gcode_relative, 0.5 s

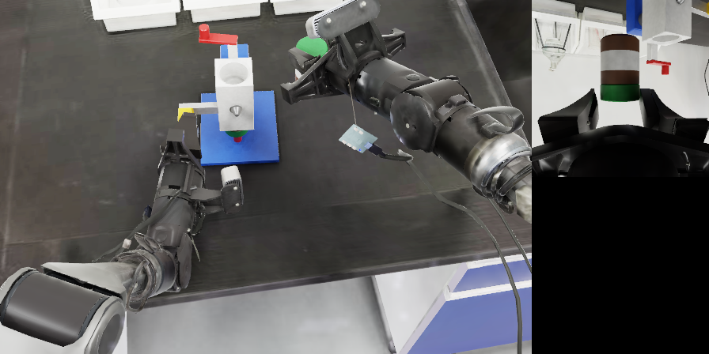R 535 -84 267, 84 36 -40, -39 92 0, 40. L 542 90 126, 97 -23 1, -1 -1 100, 20. Camera 13 50 819, 52 -7 -85, -14 -99 0

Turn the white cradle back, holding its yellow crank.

T1 G91 G1 X11.4 Y46.5 Z8.8 A0.1 B0.7 C-0.1 S0.0
T2 G91 G1 X-0.4 Y-1.7 Z0.9 A0.0 B-0.2 C-0.7 S17.0
